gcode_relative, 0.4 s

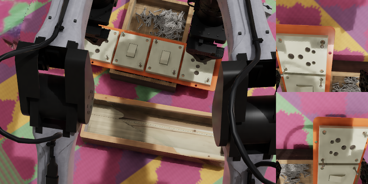R 404 -123 99, -5 2 -100, -98 21 6, 92. L 445 82 92, -5 0 -100, 97 -22 -5, 93. Camera -6 0 922, 34 1 -94, 0 -100 -1

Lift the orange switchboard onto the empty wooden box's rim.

T1 G91 G1 X-0.5 Y0.5 Z-0.3 A0.3 B0.0 C-0.3 S93.7
T2 G91 G1 X-0.1 Y0.3 Z0.3 A-0.3 B-0.1 C0.1 S94.0
